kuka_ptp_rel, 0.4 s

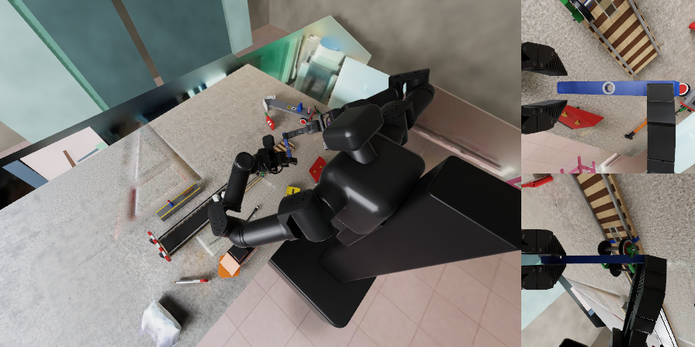R joints -56 -93 83 -151 56 8 30, 379 -121 201, 67 51 -54, -6 77 64, 12. L joints -47 40 -53 -114 128 68 41, 277 -55 125, -13 -64 -76, -67 -51 54, 37. Camera -38 468 996, 38 -36 -85, -70 -71 -1

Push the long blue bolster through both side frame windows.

R: GRIP(0.0)
L: PTP_REL {A1 -0.18, A2 -0.17, A3 -0.88, A4 0.05, A5 -0.86, A6 -0.48, A7 -0.49}
L: GRIP(35.9)
